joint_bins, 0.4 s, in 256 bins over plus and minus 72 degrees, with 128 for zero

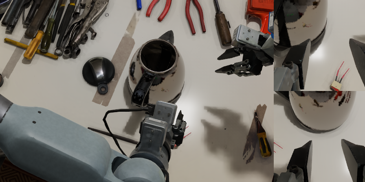R joints 27 51 -61 59 38 -15 -76, 610 -133 187, 1 59 -81, 100 -1 0, 32. L joints -32 -70 80 -119 -130 -20 -79, 482 -42 161, 73 -10 -68, -6 -100 8, 41. Camera 157 -35 1103, 35 8 -93, 22 -98 0

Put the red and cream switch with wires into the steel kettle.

129 128 127 128 129 128 128 81 133 135 157 125 160 138 162 107
